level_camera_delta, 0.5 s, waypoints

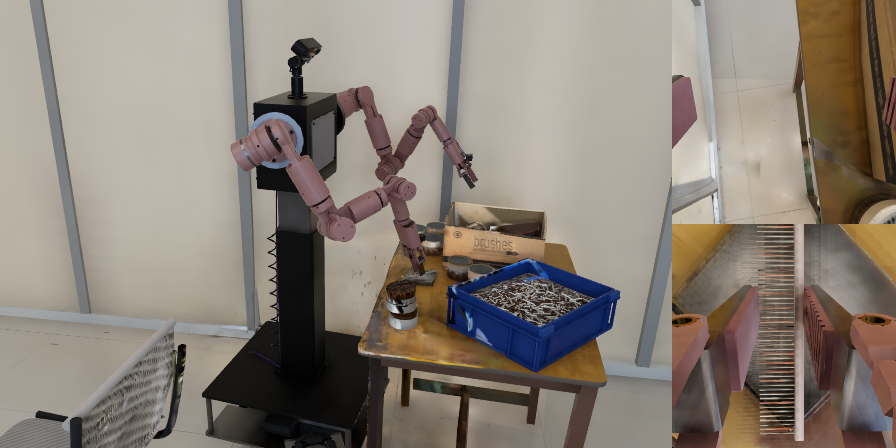R 274 824 1820, 31 94 16, 46 0 -89, 22. L 536 657 2239, 55 82 -19, -32 0 -95, 81. Base. Camera 856, 0 34 94, 100 0 0

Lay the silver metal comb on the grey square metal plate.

R500503499500499500516 L500500500500500500500 B500500500
